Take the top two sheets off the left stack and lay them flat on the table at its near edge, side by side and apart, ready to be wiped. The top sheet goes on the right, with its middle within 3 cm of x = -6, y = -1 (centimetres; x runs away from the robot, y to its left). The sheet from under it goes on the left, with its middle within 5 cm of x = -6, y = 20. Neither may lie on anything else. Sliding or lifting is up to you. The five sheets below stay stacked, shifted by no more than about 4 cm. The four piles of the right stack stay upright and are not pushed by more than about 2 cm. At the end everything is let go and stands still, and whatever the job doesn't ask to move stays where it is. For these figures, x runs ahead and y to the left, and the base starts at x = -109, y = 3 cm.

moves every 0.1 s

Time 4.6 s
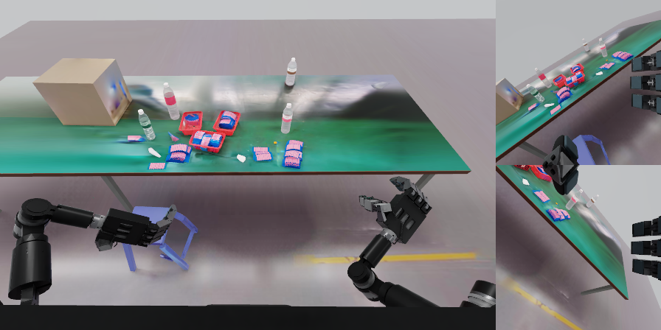C549 R617688368480576562402491480114e612649259 L397699357471535589595503530114e380648267 E500548

R500507500e500507500 L500507500e500507500 B500500497
R501515499e500514500 L500512503e500514501
R501519499e500518500 L500515503e500518501
R501518500e500518500 L501516501e501518501
R501518500e500517500 L501516502e501518500
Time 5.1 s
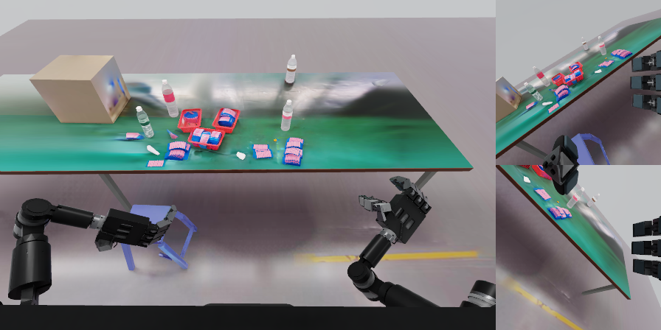C549 R617688368480576562402491480114e612648259 L397699357471535589595503530114e380648267 E500548

R501518500e500517501 L500516502e500517501
R501518500e500518501 L500516502e500518501
R501519500e500518500 L500517502e500518501
R501519500e500518500 L500517502e500518501
R501518500e500518500 L500516501e500518501
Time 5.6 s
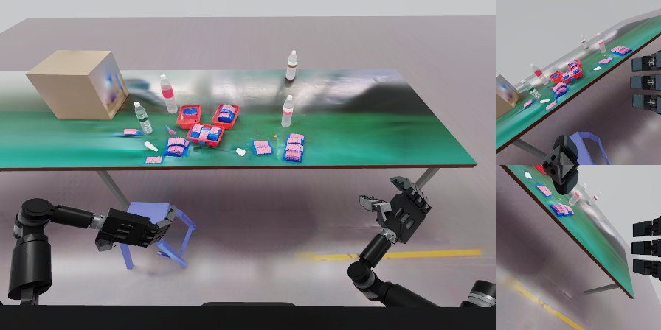C549 R617688368480576562402491480114e612648259 L397699357471535589595503530114e380648267 E500548

R501518499e500518500 L500516501e501518500
R501519499e500518500 L500516502e500517501
R501519500e500518501 L501516502e500518501
R501518500e500518500 L501517502e500518501
R501518500e500518500 L500517502e500518501
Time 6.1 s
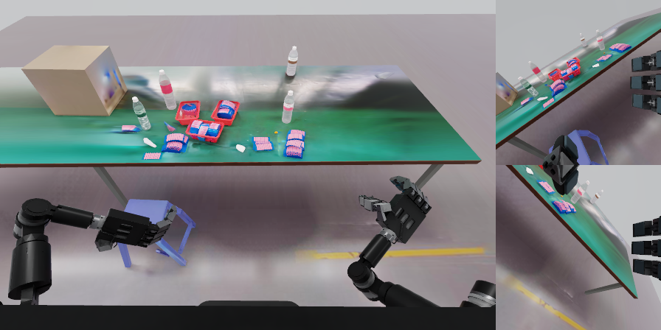C549 R617688368480576562402491480114e612648259 L397699357471535589596503529114e380648267 E500548

R501518500e500518501 L500516502e500518501
R501519500e500518500 L500516502e501518501
R501519500e500518500 L500516502e501518501
R501518499e500517500 L500516502e500517500
R501518499e500517500 L500516501e500517500
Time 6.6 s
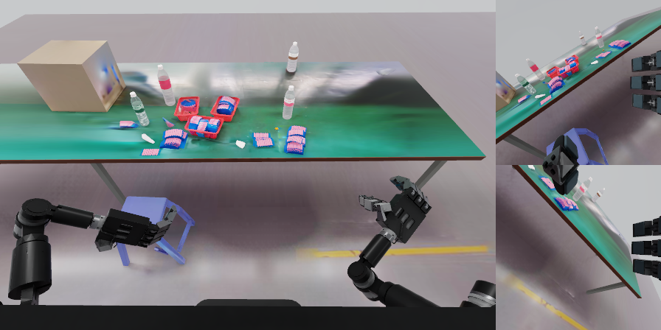C549 R617688368480576562402491480114e612648259 L397699357471535589596503529114e380648267 E500548

R501518500e500518500 L500516502e500518500
R501518500e500518501 L501517502e500518501
R501519500e500518501 L501516502e501518501
R501519500e500518500 L500516502e501518501
R501518500e500518500 L500516502e500518501
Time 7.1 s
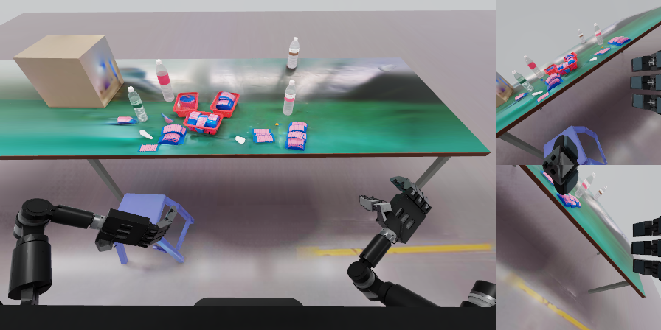C549 R617688368480576562402491480114e612648259 L397699357471535589596503529114e380648267 E500548

R501518499e500518500 L500516502e500518500
R500518499e500518500 L500517501e500518500
R500519500e500518501 L500517502e500518500
R501519500e500518501 L500516502e500518501
R501518500e500518500 L500516502e501518501
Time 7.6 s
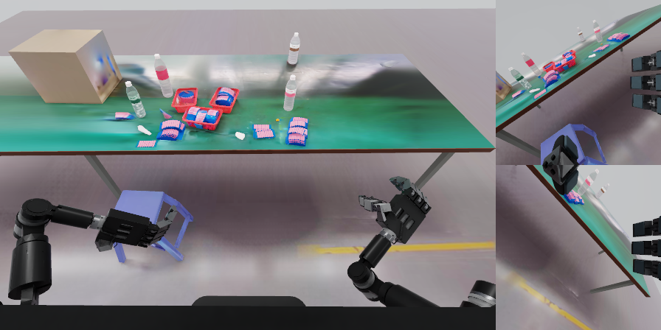C549 R617688368480576562402490480114e612648259 L397699357471535589596503529114e380648267 E500548

R501518500e500518500 L500516502e501518501
R501519500e500518500 L500516502e500517501
R501518500e500517500 L500516502e500517500
R501518499e500517500 L501516502e500517500
R501519499e500518500 L501517501e501518500
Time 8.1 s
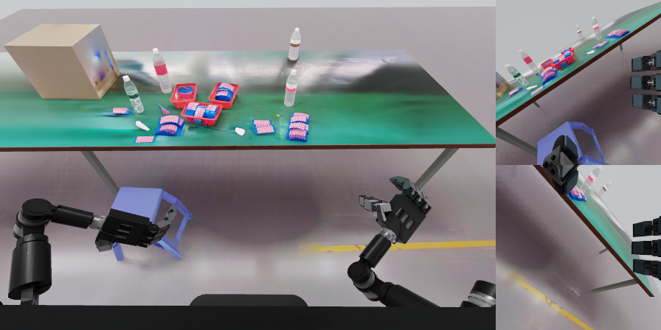C549 R617688368480576562402491480114e612648259 L397699357472535589596503529114e380648267 E500548

R501519500e500518500 L500517501e501518501
R501518500e500518500 L500516502e500518501
R501518500e501518500 L500516502e500518501
R501519500e500518501 L500516502e500518501
R501519500e500518500 L500517502e500518501
